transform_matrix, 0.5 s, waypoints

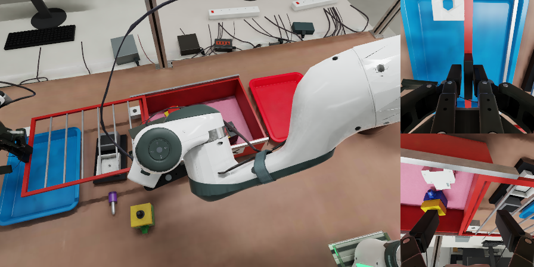R 463 69 172, 47 11 -88, -21 98 1, 82. L 554 495 149, 0 0 -100, 3 -100 0, 17. Camera 143 -7 790, 47 -10 -88, -22 -98 -1
right matrix: -0.859 -0.212 0.466 0.463 -0.179 0.977 0.115 0.069 -0.480 0.015 -0.877 0.172; gripper: 0.082
left matrix: 0.999 0.034 -0.001 0.554 0.034 -0.999 -0.001 0.495 -0.001 0.001 -1.000 0.149; gripper: 0.017

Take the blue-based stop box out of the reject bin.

right matrix: -0.896 -0.369 0.248 0.626 -0.356 0.929 0.096 -0.006 -0.266 -0.002 -0.964 0.135; gripper: 0.083
left matrix: 0.999 0.034 0.001 0.554 0.034 -0.999 -0.001 0.495 0.001 0.001 -1.000 0.149; gripper: 0.016
